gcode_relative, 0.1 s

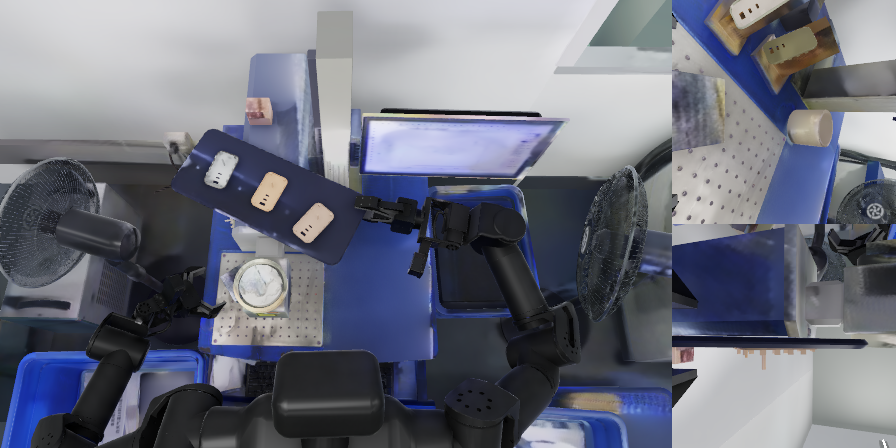R 463 -61 378, 21 98 0, 0 0 100, 45. L 350 311 98, 50 -71 -50, -82 -57 0, 106. Camera 61 -22 1340, 35 1 -94, 1 -100 -1

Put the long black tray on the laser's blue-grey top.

T1 G91 G1 X-4.8 Y-18.3 Z0.3 A0.0 B0.0 C0.0 S86.5
T2 G91 G1 X0.0 Y0.0 Z0.0 A0.0 B0.0 C0.0 S106.4
